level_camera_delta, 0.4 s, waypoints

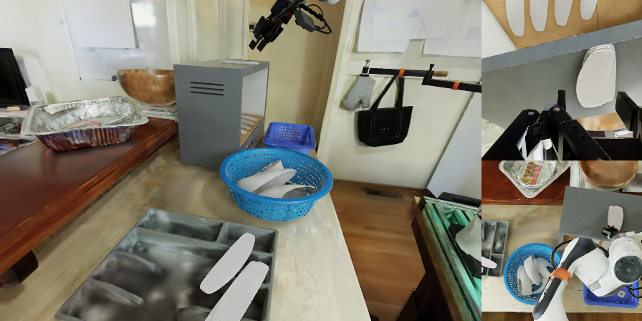R 55 4 915, -55 79 26, -52 -9 -85, 52. Camera 401, 2 44 90, 100 -4 0

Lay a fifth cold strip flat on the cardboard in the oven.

R456521513498491502499
